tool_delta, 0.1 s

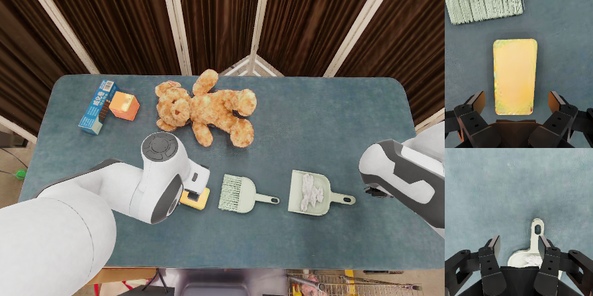R 436 734 191, -2 100 0, -18 0 -98, 52. L -119 785 176, -1 100 -3, -33 -3 -94, 85. Camera 863, 0 93 37, 100 0 0

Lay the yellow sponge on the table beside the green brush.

R500500500500500500501 L477527440501500500501
